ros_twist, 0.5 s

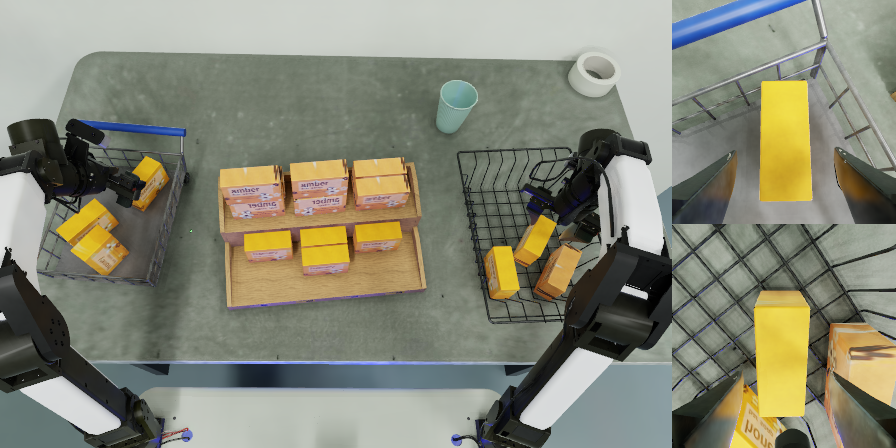R 361 -429 96, -2 0 -100, -56 -83 1, 50. L 437 373 132, 51 -26 -82, -45 -89 1, 61. Camera -10 1 883, 43 -2 -90, 0 -100 3

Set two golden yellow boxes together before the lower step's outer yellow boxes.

right_twist: {linear: {x: 0.001, y: 0.003, z: -0.059}, angular: {x: -0.01, y: -0.03, z: 0.01}}
right_gripper: {position: 0.052}
left_twist: {linear: {x: 0.029, y: -0.012, z: -0.055}, angular: {x: 0.01, y: -0.01, z: 0.00}}
left_gripper: {position: 0.062}
